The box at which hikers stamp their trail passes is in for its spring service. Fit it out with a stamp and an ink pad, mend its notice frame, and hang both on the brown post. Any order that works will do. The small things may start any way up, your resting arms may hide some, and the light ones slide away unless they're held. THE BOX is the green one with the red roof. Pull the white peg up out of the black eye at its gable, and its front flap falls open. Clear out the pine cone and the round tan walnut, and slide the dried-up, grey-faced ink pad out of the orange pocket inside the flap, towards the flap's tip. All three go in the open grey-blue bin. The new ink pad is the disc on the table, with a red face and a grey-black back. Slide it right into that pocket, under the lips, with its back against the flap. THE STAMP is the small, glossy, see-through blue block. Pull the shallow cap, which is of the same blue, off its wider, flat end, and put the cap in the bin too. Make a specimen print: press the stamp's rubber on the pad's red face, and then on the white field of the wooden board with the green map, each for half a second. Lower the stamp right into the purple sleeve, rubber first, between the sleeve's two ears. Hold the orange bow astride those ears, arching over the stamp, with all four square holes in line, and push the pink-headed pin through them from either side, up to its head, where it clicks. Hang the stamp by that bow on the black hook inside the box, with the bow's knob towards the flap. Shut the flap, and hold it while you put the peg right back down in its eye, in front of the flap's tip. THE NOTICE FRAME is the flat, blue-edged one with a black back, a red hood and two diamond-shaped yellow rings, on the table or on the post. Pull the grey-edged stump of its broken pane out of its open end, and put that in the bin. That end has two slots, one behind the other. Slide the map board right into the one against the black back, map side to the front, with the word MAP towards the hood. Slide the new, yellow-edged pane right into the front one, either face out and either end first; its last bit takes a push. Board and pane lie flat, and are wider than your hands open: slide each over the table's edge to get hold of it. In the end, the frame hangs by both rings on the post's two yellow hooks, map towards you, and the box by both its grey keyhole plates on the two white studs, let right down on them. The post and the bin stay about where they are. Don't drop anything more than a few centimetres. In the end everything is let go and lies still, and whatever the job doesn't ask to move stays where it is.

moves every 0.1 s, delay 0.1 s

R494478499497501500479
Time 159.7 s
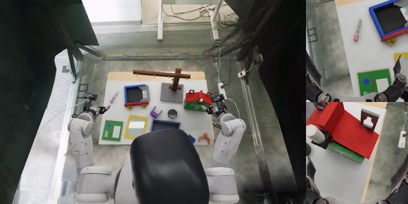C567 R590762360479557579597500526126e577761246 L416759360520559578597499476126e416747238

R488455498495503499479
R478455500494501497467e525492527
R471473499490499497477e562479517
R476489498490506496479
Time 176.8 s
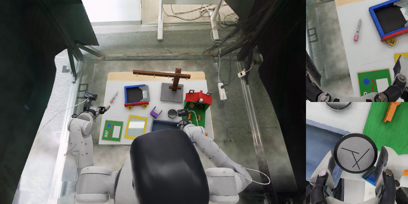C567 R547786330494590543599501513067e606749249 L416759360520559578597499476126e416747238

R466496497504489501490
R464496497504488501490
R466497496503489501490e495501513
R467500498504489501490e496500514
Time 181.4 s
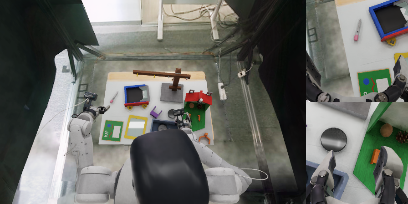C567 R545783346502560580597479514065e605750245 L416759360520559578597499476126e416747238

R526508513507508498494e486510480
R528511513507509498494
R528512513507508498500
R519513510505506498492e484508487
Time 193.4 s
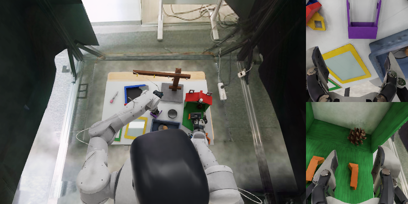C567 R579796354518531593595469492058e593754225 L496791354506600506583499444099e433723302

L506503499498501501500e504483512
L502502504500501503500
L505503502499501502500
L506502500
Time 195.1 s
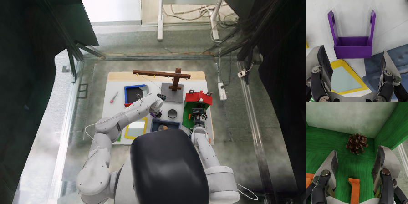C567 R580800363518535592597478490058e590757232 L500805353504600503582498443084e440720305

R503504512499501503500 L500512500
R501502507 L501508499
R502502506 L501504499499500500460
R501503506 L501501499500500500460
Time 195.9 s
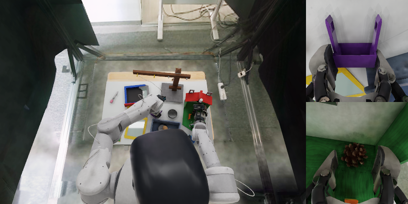C567 R582802369518536592597481488058e589758238 L501809353504600502582498443065e442720305

R499501503500500500460 L497500502
R499501501500500500460 L498500501
R499501500500500500460
R499500500500500500460
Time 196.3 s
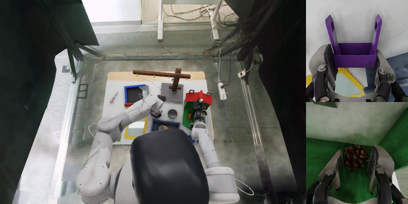C567 R582802370518536592597481488041e588758239 L500809353504600503582498443065e442718306

R499500500500500500460
R499500500500500500460
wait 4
R498496491 L500485500
R498492483 L500470500
R499492481 L502467502
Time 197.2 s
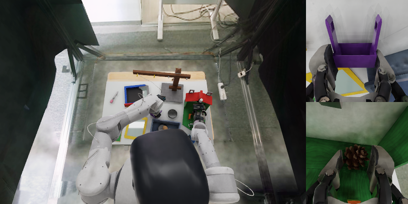C567 R581801368518536592598481488041e588758237 L499806353503600502582499443065e441717306

R499489477 L503481501
R497485471 L502494500
R496485472
R491481478495496499490 Le500492504
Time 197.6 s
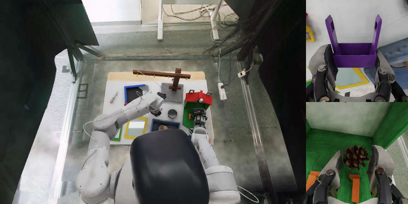C567 R580796359518536592597481488041e591756229 L500799353503600503582499443065e438714308

R485476482491494498490 Le500490505
R484471486493494498490 L498499502
R479479485490492498490
R474485482487490497490
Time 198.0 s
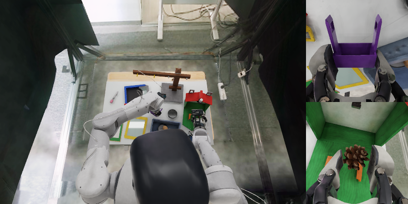C567 R574788351513547587598479498041e598752225 L500799353504600503582499443065e438712309

R471487483487489497490
R471489484487488497490
R472492484487489497490e503501514 Le500493503
R472493483487489497490e498504516 Le500492504
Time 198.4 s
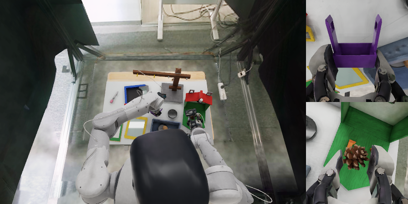C567 R563785344502565576596476518041e603750229 L500799353504600502582498443065e438712309

R471494483486489498490 L497500502
R471494484487490498490
R471494485487490497490
R470495484486489497490
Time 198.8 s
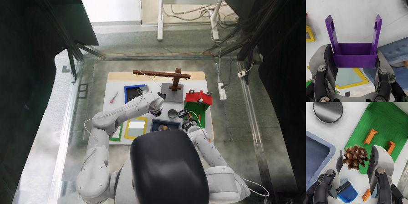C567 R552784336495580560591479536041e602751238 L500799353504600503582499443065e438710310

R471494485487489498490
R472495485487489498490e531470565
R473498484487490497490e548445586 Le501493503
R485500488488489492490 Le501493503
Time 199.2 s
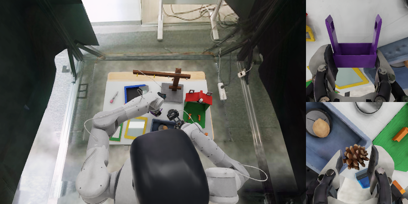C567 R538782328486591539584490554041e605748256 L500799353504600502582498443065e438710310

R479502487488488494490 L498499502
R478505487488489495490
R482516490490492496490e488483534
R488523494493494497490e489493519
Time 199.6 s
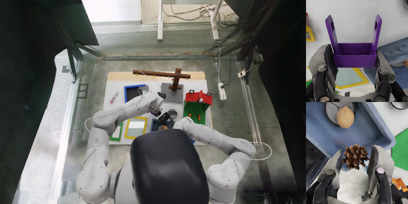C567 R528785322488598518574497567041e609733280 L500799353504600503582499443065e438708311

R492524494494496498490
R495515496497498499490
R498513498
R500515499e501491507
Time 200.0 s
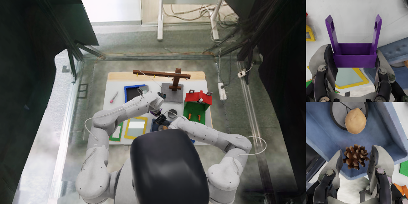C567 R525792321489599512571499571041e606732285 L500799353504600503582499443065e438708311

R501515498e502488509 Le501494502
R505511502 Le501494503
R503509500
R501508499
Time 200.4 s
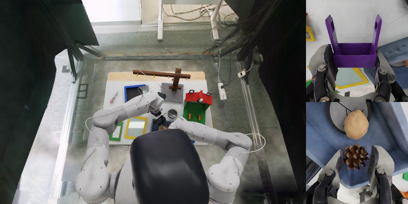C567 R525797321489599512570500571041e606730286 L500799353504600502582498443065e439707311

R501508499e500493506
R500508499e500492507
R502507501
R501505500
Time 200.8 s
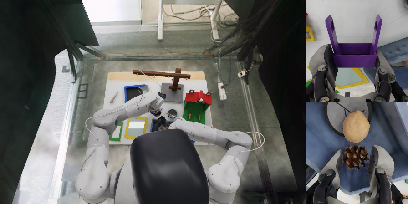C567 R525800321489599512570499571041e606728288 L500799353504600503582499443065e439707311

R500502499499500500514
R500501499499500500513
R500501499500500500511
hold
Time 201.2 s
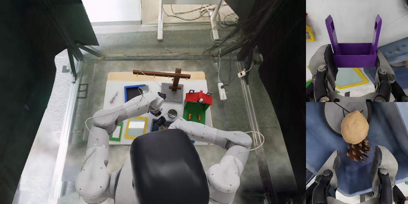C567 R525801321489599511571499571051e606728288 L500799353504600503582499443065e439707311

hold
hold
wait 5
R500485500 L500494501501504496490
R500470500 L500488503502508493490
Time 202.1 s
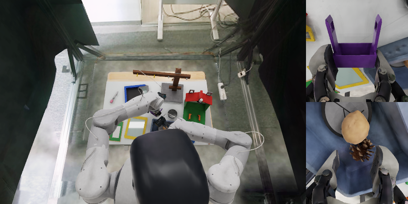C567 R525800320489599511570500571053e606728288 L500799353505600503581498442065e438706311

R499461504 L498484505503508492490
R500476504 L499489503502505495490
R498476506502498502500e506479509 L499489503502505495490
R498469505502497504500e508474509 L500485504503508492490
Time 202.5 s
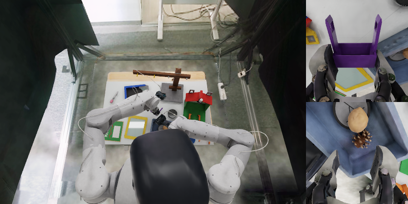C567 R525789320488599510570501571053e608724290 L500794354514599504575492434065e431705311

R498463510504497504500 L498483505504509492490
R495472510505495506505 L498480505505510491490
R492478512506494508505 L499476505505512488490
R493482510505494509506e511489495 L497476506505513488490
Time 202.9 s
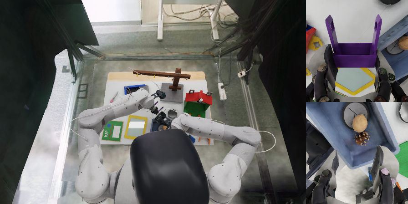C567 R523778322480597514565502576056e612717291 L501787355528596506562486423065e422702310

R492482510505494509500e511488495 L497477505505513488490
R494484511506494508506 L498480502505513488490
R493484510505494508500 L497482501505512488490e480503489
R493484510505494509506 L497484497505513488490e481505488
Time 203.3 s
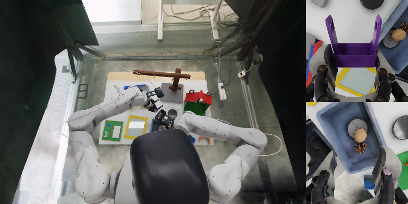C567 R520771325466592519557504582062e616714288 L500778356547588505542482411065e413700307

R493484511505494509500 L498486495504513488490
R493485510505494508505 L497489493504512488490
R493485511505494509500 L497491492505512488490
R494485510505494509505 L496494488505513488490
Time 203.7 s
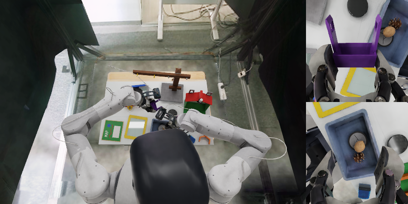C567 R516766328454586521548504587068e618713285 L500773354561579500523482404065e407701303

R494486511505495508500 L498495486504513488490
R493485511504494508505 L497497485504512488490
R494485511504494509500 L497498485504512488490
R498491509503498505500 L496500492502506494490
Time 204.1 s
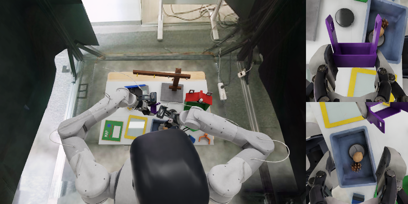C567 R513759332439577521537504593074e620712283 L500771348575565490497488401065e403705299

R499493507503498504500 L497500493502505495490
R496490507504496505500 L498498491503508492490
R497491508503497505500 L497500490502507493490
R499495506502499503500 L497501496501503496490e499493503
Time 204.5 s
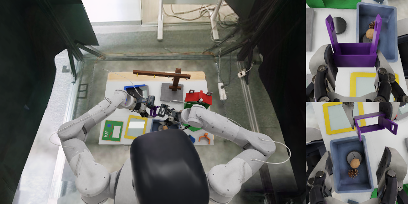C567 R511756334433571521532502595075e621712282 L499770344580558483485492401065e402707297

R500496505501499502507 L498499497501503497490e499489505
R498494505502498503507 L495502496502505498490
R498493506502498504500 L497501494501505496490
R498494506502498503500 L498501494501504496490
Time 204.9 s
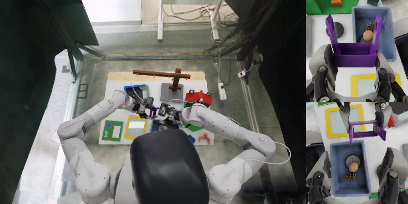C567 R510754335429567520529502596081e621712281 L499770342582553479478495403065e402706298

R499494506502499503500 L499500494502504496490e501491505
R499495505502499502500 L499500496501503497490e501486508
R500498503 L496503498
R501499503 L498502500
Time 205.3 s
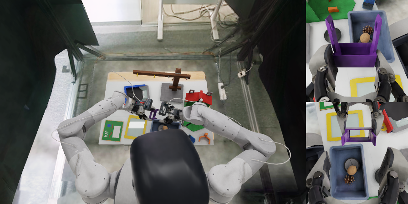C567 R510752336426565520527501596082e621712281 L499770339584549476473498404065e402704299

R500499502
R500499502
R500499502
R500498502
R500498502
R500499502
R500499502
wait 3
R493504502501499501500
R487509503
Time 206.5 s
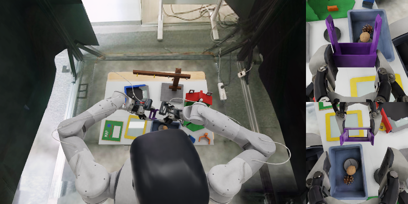C567 R509752337426564521527500596082e621712282 L498770340583549476473498404065e402703299

R487512501500499501500
R490510501501499501500
R493508501
R494507500
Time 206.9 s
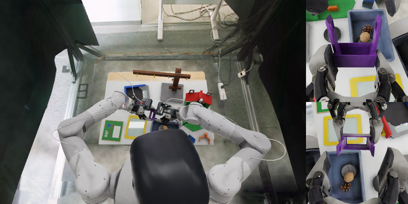C567 R505755339425563521525498597082e618715284 L498770340583549476473498404065e402703299

R495506501
R495506501
R494506501
R494506500
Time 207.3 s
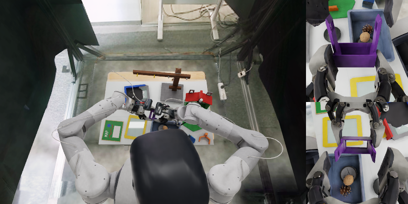C567 R502757339425563521525498597082e616716286 L498770340583549476473498404065e402703299

R496505500
R498504500500500500460
R499502499500500500460
R500502499499500500460
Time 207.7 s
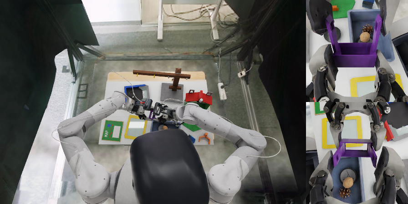C567 R501758340425563521525498597067e615717287 L498770340583550476473498404065e402703299

R500501499499500500460
R500501499500500500460
R500501499500500500460
hold
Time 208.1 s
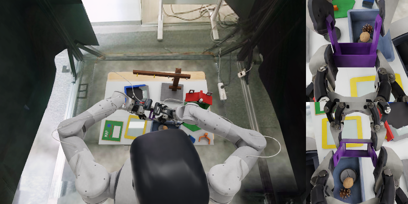C567 R501758340425562521525498597065e615717287 L498770340583550476473498404065e402703299

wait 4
L500500500500500500520
L500500500500500500520
L500500500500500500517
hold
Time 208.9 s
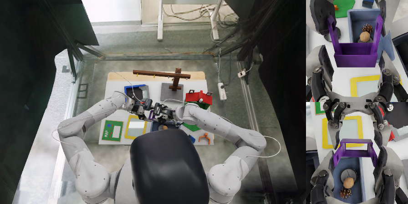C567 R501759339425563521525498597065e615717287 L498770340583550476473498404082e402703299

hold
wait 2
L488493502500500499500
L475485505500499498500
L466482509501497498500
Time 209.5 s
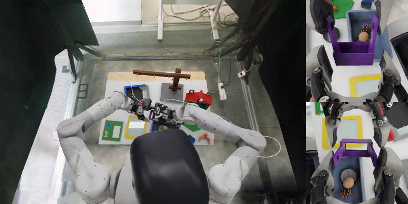C567 R501759339425563521525498597065e615717287 L496768339584549475472498404084e401702298

L479489506e490482498
R497511508497506496490 L479492500501495494500e485486490
R495522517494512491490 L470491495501491490500
R491526517493513490490 L465493494501488488500
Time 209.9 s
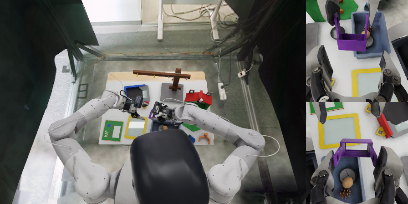C567 R501762342429566524532500595065e613718288 L486762342589542481478502402084e394698294

R491525518493513490490 L471492492501488487500
R491526518493513489490 L478489493501488486500
R491525519493513489490 L481487494501488486500
R491525519493512490490 L486485494501488487500
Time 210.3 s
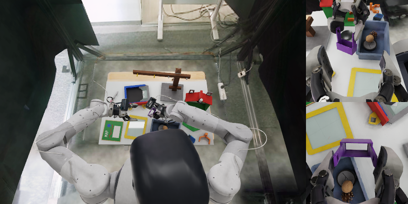C567 R497772350446579529551503586065e602721296 L476758340597523498497506400084e385698282

R492525519493513490490e463509514 L488484494502488487500
R492526519493514489490e460509513 L491482494502489486500
R490525518493514490490 L493482494501489486500
R492524518493513490490 L495482495501489487500
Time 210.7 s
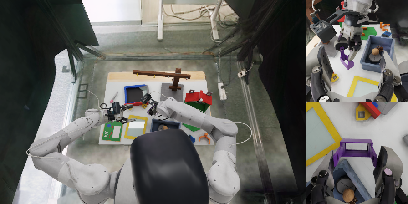C567 R495782357462588529565503576065e589723303 L473751338599505514513508401084e380698275

R494522517494511491490 L496484495501490489500
R496516513496508493490 L497488496501493492500
R498507506498504497490 L497488496501494492500
R500501502 L496486497501493491500
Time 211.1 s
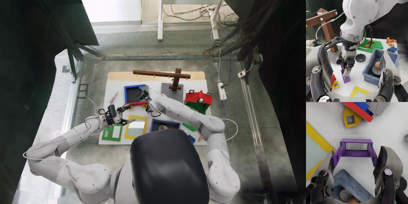C567 R492790364478594526577501564065e574723307 L472743337595487528529505404084e378698269

L496488497500493491500
L498493498500496495500
L498495498500497497500
L497493499501496496500
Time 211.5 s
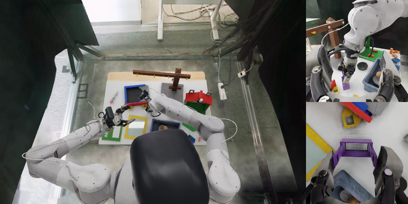C567 R492791364478594526577500563065e573723307 L471739336591478535537502407084e377698267

L497493498501496495500
L498494499500496496500
L498494499500496496500
L497493499501496496500
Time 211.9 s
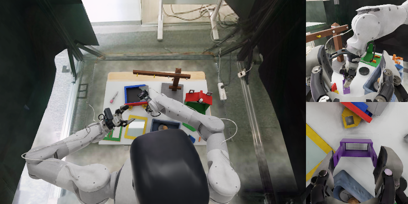C567 R492790364478594526577501563065e573723307 L471736336587472540542500409084e377698266

L498496499501498497500
L498499500
L499500501
hold
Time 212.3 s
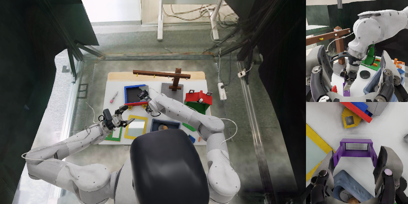C567 R492790364478594526577501563065e573723307 L470735336585468542544500410084e377699266

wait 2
R499505500500499499490
R499508500
R498509499500500498490
R499509498
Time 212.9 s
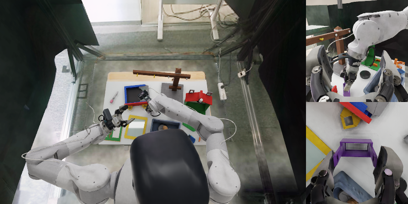C567 R492792365479594526577500563065e572724307 L470735336585468542544500410084e377699266

R498507498
R499508499
R499508499
R499508498
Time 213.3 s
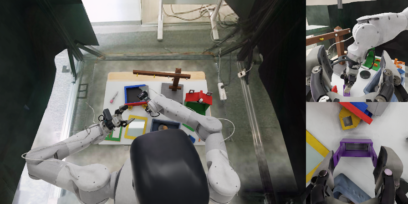C567 R492794365480595526578499563065e571724307 L470735336585468542544500410084e377699266

R499505498
R499503498
R499502499500499500516
R499502499500499500516
